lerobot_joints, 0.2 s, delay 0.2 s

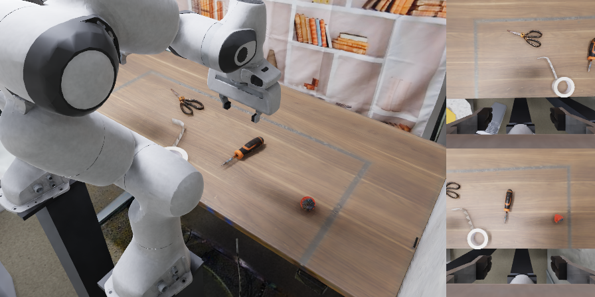R joints 0 -38 -1 -160 0 121 46, 326 -253 300, -1 1 -100, -2 -100 -1, 78. L joints -1 -38 -1 -159 -1 120 46, 323 242 303, -2 0 -100, -3 -100 0, 78. Camera -321 -679 845, 60 45 -66, 60 -80 1
{"right_j1.pos": 0.4, "right_j2.pos": -37.7, "right_j3.pos": -1.1, "right_j4.pos": -159.6, "right_j5.pos": 0.0, "right_j6.pos": 121.1, "right_j7.pos": 45.6, "right_grip.pos": 100, "left_j1.pos": -0.7, "left_j2.pos": -38.4, "left_j3.pos": -0.5, "left_j4.pos": -159.2, "left_j5.pos": -0.6, "left_j6.pos": 119.5, "left_j7.pos": 45.6, "left_grip.pos": 100}

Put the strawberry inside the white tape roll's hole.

{"right_j1.pos": -1.9, "right_j2.pos": -32.2, "right_j3.pos": -4.1, "right_j4.pos": -160.0, "right_j5.pos": -2.0, "right_j6.pos": 127.2, "right_j7.pos": 41.9, "right_grip.pos": 100, "left_j1.pos": -0.7, "left_j2.pos": -38.4, "left_j3.pos": -0.5, "left_j4.pos": -159.2, "left_j5.pos": -0.6, "left_j6.pos": 119.5, "left_j7.pos": 45.6, "left_grip.pos": 100}
